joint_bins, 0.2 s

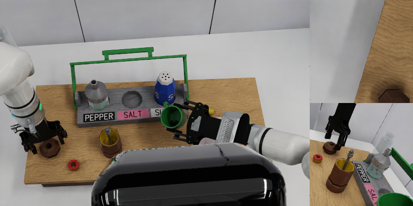R joints 10 88 -133 -98 -108 -13 115, 366 -44 209, 54 70 -47, 83 -33 45, 50. L joints -45 -90 109 70 124 93 -226, 355 259 147, -1 0 -100, 31 -95 0, 60. Camera -26 35 971, 50 -4 -87, -7 -100 0

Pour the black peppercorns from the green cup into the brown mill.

179 132 126 168 218 98 15 36 128 128 128 128 128 128 128 255
